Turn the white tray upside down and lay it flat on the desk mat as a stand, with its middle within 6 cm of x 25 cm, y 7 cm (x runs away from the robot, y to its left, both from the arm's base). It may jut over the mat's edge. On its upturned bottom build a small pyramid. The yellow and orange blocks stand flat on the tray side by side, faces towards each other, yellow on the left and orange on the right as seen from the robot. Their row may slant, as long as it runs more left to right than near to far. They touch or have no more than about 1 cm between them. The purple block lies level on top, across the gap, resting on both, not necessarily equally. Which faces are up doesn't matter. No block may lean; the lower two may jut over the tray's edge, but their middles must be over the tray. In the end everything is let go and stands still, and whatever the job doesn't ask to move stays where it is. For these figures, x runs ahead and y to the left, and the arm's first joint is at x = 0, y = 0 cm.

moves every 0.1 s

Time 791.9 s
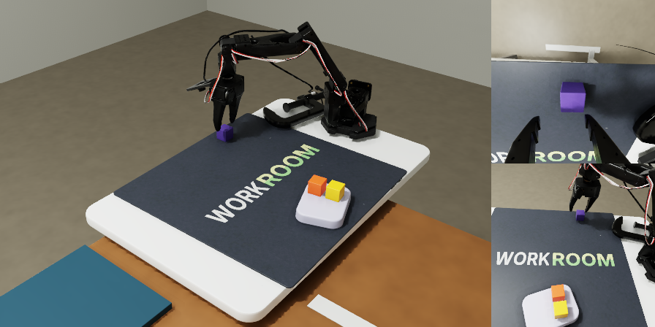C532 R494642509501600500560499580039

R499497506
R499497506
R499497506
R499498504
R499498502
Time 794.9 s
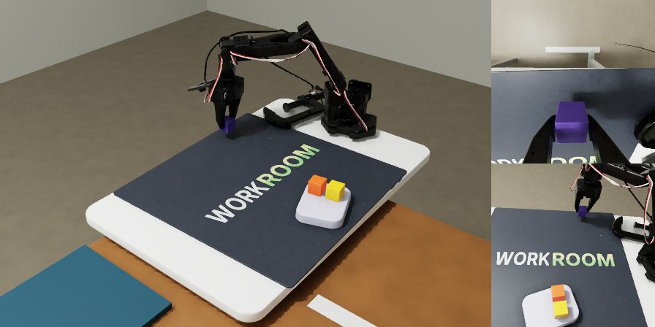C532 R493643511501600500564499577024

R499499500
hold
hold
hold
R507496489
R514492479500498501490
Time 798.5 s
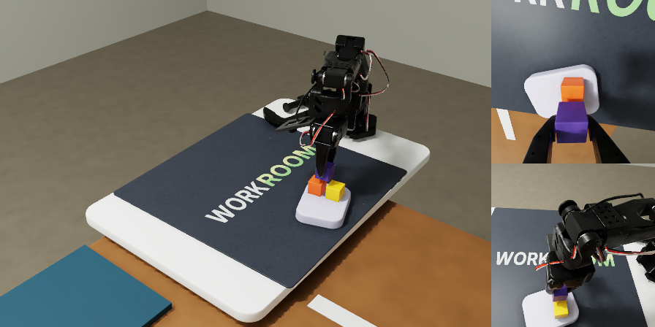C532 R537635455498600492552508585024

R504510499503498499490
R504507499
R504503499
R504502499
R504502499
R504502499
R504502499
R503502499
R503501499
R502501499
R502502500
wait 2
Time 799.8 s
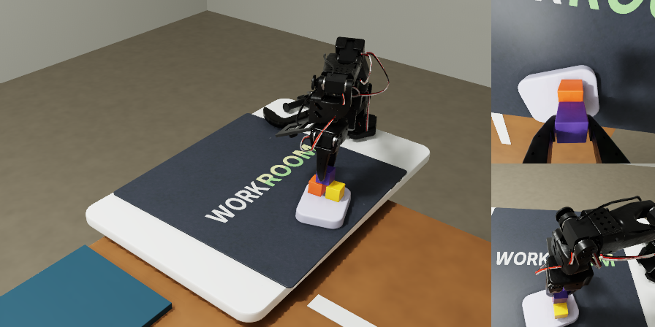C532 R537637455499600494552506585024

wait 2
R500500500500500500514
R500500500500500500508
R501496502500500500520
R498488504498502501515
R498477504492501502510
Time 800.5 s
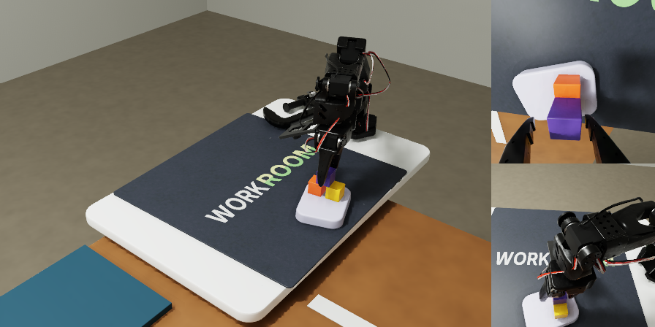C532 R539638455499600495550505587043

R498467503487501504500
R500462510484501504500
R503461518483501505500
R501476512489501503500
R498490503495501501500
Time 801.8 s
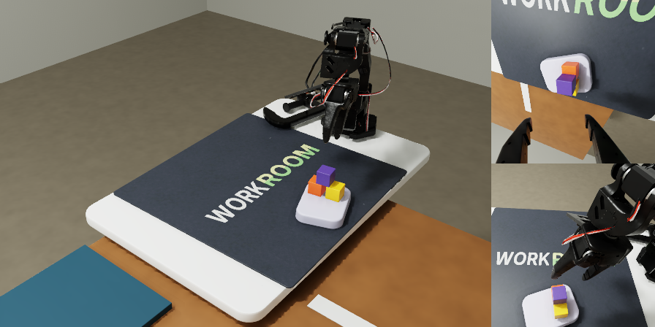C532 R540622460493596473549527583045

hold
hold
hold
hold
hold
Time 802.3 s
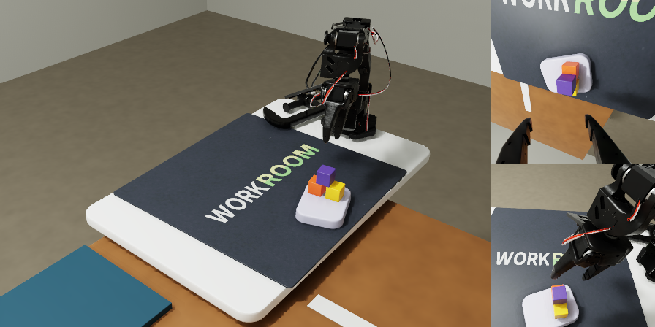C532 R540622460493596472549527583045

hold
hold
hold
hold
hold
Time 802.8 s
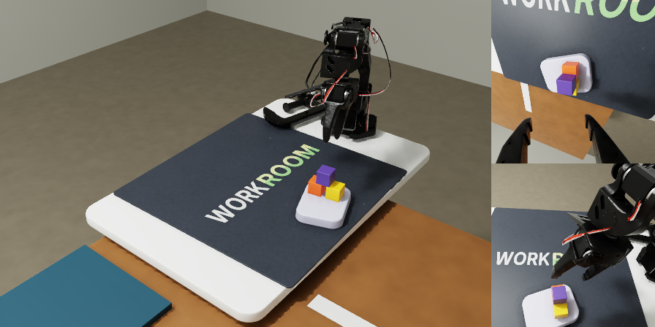C532 R540622460493596472549528583045

done
